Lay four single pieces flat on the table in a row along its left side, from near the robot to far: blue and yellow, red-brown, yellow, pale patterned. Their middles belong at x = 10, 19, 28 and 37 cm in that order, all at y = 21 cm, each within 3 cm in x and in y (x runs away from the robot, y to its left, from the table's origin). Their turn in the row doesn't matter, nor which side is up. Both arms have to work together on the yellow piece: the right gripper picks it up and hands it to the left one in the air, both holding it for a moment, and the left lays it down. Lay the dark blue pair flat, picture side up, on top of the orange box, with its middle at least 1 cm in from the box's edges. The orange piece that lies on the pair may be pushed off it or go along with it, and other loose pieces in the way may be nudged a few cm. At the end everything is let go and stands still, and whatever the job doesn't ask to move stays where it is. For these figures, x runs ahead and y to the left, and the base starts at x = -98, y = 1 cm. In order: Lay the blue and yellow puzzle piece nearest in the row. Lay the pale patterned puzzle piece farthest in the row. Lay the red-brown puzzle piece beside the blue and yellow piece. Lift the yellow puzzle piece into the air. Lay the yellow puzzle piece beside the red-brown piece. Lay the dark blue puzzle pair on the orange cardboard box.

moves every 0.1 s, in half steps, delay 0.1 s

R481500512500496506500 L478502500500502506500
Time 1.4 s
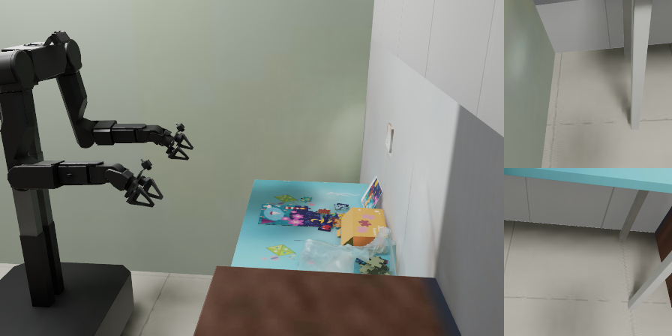C520 R419675637583552482489485402099e300654642 L430678776585553502492516402099e313654793

R461498519501490512500 L455502496499506514500
R442492531503484514488 L433500495499510518491
R436486531501482516489 L424500504502512520491
R444482529501484512494 L432494506501510516500
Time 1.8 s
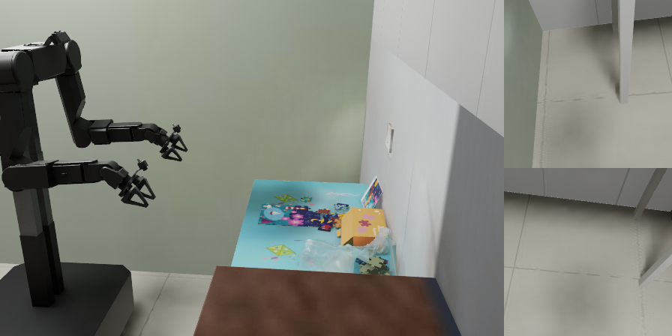C520 R407677643576565491499487401087e294654641 L418680775575566496483512402090e306654796

R444480533501484512492 L434492507503508516494
R439486537501482514492 L430494502501510518493
R437484535501482514495 L426494504501510518500
R435486533501482516492 L424496508501510518493
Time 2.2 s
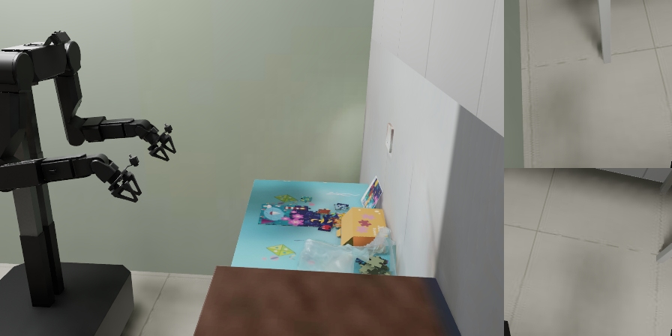C520 R396676649568573500510490401079e287653638 L405681774566575491476510403083e299652800

R437482535503482514492 L426494506501510518493
R437484535501482514495 L426496506502510520500
R441488535501482514492 L430496504501510518494
R448488532501484512492 L440494507501508514494
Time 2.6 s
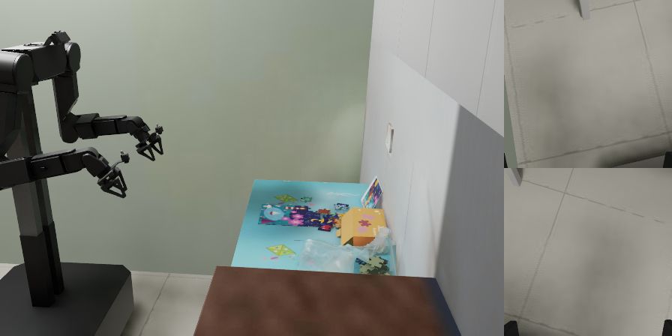C520 R384675656558581510522496403066e280651636 L391681774553584487468505405073e291650805

R458488524501486510500 L450496504501506512500
R466490521503488508500 L460496505503506510500
R475492512500492504500 L470496502500504506500
R479494512500492504500 L474496506502504506500
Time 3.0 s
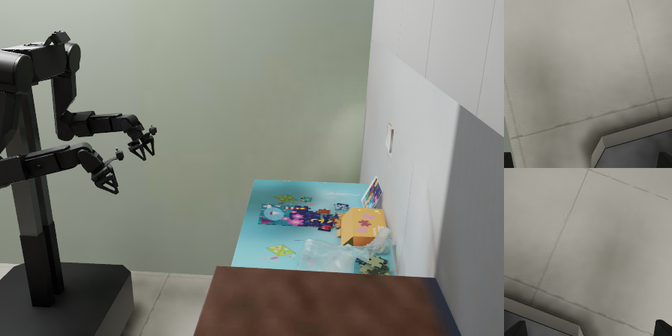C520 R377674659552584514528499404062e277650634 L383681774546588485465502406070e287648807

R479496512498492504500 L476498506502504506500
R483496509498494502500 L480496506502504504500
R483496509500494502500 L480498504
R483496509500494504500e496490478 L480498504500502504500
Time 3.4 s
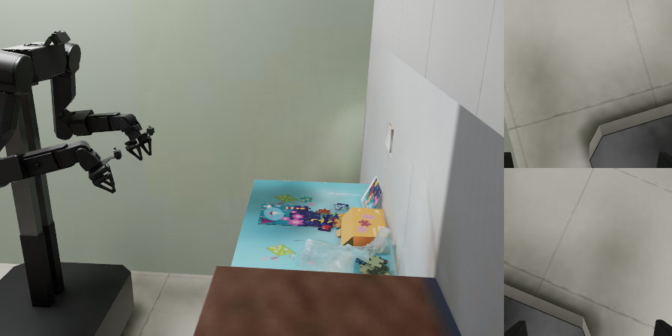C520 R374673661549586516531500405062e276650633 L379682774542589484463501407070e285647809

R485496507498494504500e498488474 L480498504500502506500e494488521
R484496505498494502500 L485496507e498486524
R490496505 L488498505504504502500
R494498504 L487502493
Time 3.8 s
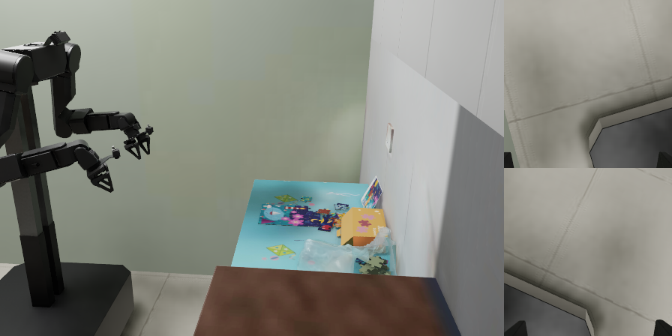C520 R371673662546587517534501406062e276649631 L377681776540590485463501407070e284646811

R498496502 L491500491
R498496502 L493500493
R498496502 L493500493
R498496502 L494500495
